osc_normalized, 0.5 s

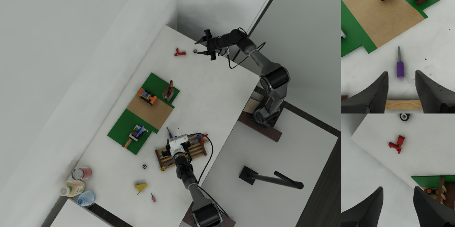R 444 -407 161, 64 30 -71, -68 66 -34, 40. L 331 40 49, 54 -45 -71, -64 -77 1, 35. Camera 291 131 1440, 8 -14 -99, -86 -50 0

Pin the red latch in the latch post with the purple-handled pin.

[0.194, -0.137, -0.343, 0.275, 0.195, -0.236, 0.10, 0.000, 0.000, 0.000, 0.000, 0.000, 0.000, 0.17]
